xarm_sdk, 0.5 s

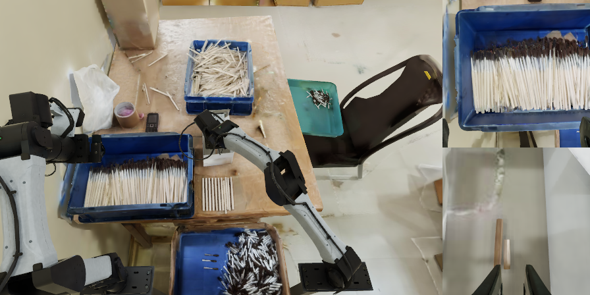R 505 16 60, 55 -4 -83, 5 -100 8, 19. L 270 376 355, 48 0 -88, 2 -100 1, 98. Camera -112 26 950, 55 -2 -84, -2 -100 1
right.set_servo_cartesian([505.2, 16.0, 59.8, 174.2, -32.9, 6.0])
right.set_gripper_position(161)
left.set_servo_cartesian([270.3, 376.5, 354.7, 179.3, -28.6, 1.4])
left.set_gripper_position(849)

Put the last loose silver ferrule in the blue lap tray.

right.set_servo_cartesian([473.3, -8.3, 149.9, 176.8, -34.2, 5.0])
right.set_gripper_position(162)
left.set_servo_cartesian([270.3, 376.3, 354.8, 179.2, -28.6, 1.4])
left.set_gripper_position(850)
